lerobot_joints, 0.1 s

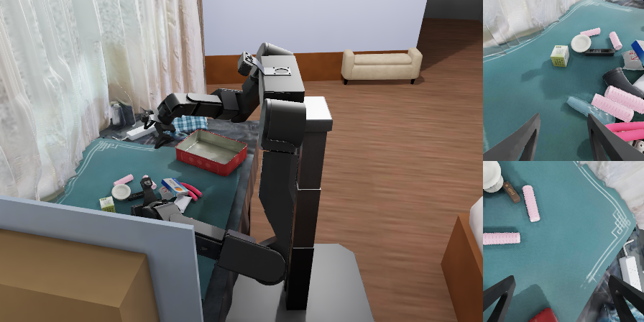R joints -22 36 27 -111 -23 3 81, 559 -235 151, 59 -1 -81, 48 -80 36, 99. L joints 8 -34 -6 102 37 -43 -42, 527 194 143, 57 -65 -51, -80 -57 -16, 50. Torso joints 80. Base. Camera 234 1224 1035, -1 -83 -56, -100 1 0
{"right_j1.pos": -21.8, "right_j2.pos": 35.6, "right_j3.pos": 26.6, "right_j4.pos": -111.4, "right_j5.pos": -22.7, "right_j6.pos": 3.1, "right_j7.pos": 81.4, "right_grip.pos": 99, "left_j1.pos": 8.0, "left_j2.pos": -34.4, "left_j3.pos": -6.1, "left_j4.pos": 102.2, "left_j5.pos": 36.8, "left_j6.pos": -43.1, "left_j7.pos": -42.2, "left_grip.pos": 50, "t1.pos": 80.0, "forward.pos": 0.0, "left.pos": 0.0, "turn_left.pos": 0.0}

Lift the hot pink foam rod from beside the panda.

{"right_j1.pos": -21.8, "right_j2.pos": 35.6, "right_j3.pos": 26.6, "right_j4.pos": -111.4, "right_j5.pos": -22.7, "right_j6.pos": 3.1, "right_j7.pos": 81.4, "right_grip.pos": 99, "left_j1.pos": 13.8, "left_j2.pos": -37.6, "left_j3.pos": -11.6, "left_j4.pos": 100.9, "left_j5.pos": 35.1, "left_j6.pos": -50.9, "left_j7.pos": -43.8, "left_grip.pos": 51, "t1.pos": 80.0, "forward.pos": 0.0, "left.pos": 0.0, "turn_left.pos": 0.0}
